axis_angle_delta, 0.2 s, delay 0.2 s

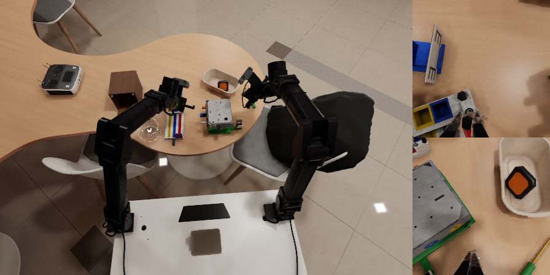R 458 -202 157, 44 55 -71, 78 -62 0, 0. L 488 73 84, 52 -24 -82, -42 -91 0, 9. Camera -139 -7 927, 47 -2 -88, -7 -100 -1

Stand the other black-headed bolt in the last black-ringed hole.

right position: 0.0 0.0 0.0; rotation: -0.25 -0.95 -0.18 0.1
left position: 0.0 0.1 -1.4; rotation: -0.53 -0.74 -0.43 0.2; gripper: 0.0
